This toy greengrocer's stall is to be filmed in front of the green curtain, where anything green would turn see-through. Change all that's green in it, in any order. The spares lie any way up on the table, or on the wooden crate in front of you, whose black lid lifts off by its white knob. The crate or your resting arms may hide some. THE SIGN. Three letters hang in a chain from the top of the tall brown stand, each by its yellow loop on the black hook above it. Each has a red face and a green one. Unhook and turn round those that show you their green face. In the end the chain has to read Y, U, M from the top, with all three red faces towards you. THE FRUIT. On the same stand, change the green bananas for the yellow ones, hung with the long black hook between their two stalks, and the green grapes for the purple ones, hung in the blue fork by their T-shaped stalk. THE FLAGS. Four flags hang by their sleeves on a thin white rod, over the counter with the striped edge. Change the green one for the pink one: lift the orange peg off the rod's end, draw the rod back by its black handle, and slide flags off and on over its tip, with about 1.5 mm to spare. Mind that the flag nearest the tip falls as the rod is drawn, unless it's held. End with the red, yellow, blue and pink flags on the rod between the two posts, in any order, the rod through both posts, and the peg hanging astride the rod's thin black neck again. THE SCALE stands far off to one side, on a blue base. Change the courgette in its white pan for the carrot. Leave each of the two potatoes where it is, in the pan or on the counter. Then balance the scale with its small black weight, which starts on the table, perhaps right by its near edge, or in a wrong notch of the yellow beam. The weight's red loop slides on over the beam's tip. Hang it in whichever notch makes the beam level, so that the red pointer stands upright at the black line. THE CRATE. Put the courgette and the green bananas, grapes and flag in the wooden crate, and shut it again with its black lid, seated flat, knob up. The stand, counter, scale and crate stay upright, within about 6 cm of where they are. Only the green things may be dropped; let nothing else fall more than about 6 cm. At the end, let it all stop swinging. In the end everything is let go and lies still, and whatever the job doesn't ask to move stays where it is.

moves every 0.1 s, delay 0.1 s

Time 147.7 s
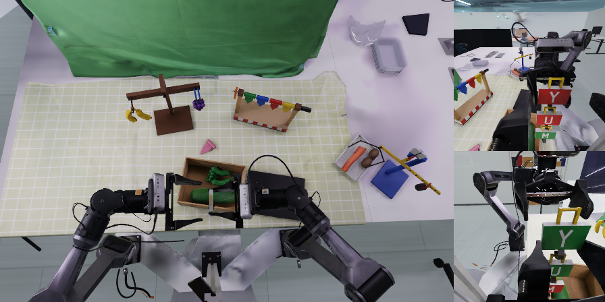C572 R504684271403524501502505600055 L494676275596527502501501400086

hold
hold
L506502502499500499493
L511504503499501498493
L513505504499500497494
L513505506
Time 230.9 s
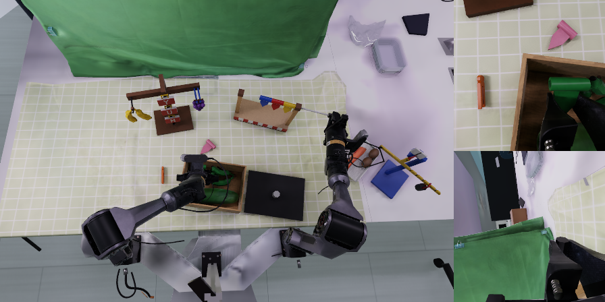C572 R616712351522535591485594468017 L489743304504595532600497495029

L500505499
L500503499
hold
hold
hold
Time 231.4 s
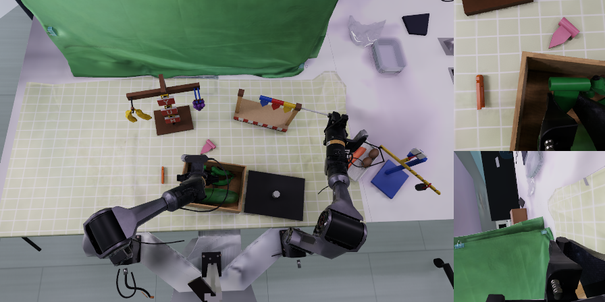C572 R616712351522535591485594468017 L489744304503595531600498495029

L500500499500500500514
L500500499500500500514
L500500500500500500509
hold
hold
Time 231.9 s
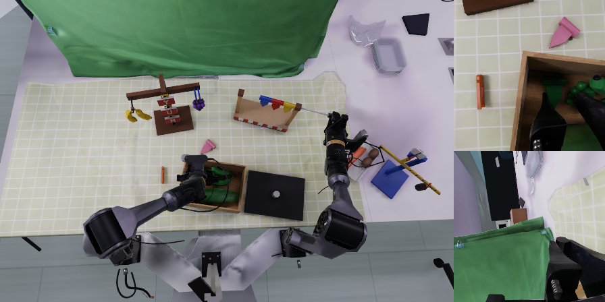C572 R616712351522535591485594468017 L489744304503595531600498495042

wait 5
R499499500499500498500 L500483500
R498498501 L500465500501500500500
R498498501 L504448505501505500500
L508439510500509500500
L514447519498519501500
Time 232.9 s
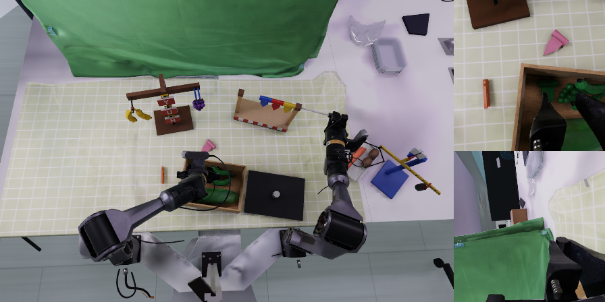C572 R616711351523535591487594468017 L491734306505594533600498491042

L518457527498527502500
L516484534494530507511
L514508537491530511511
L505535537486527514518
L499551536482525515513
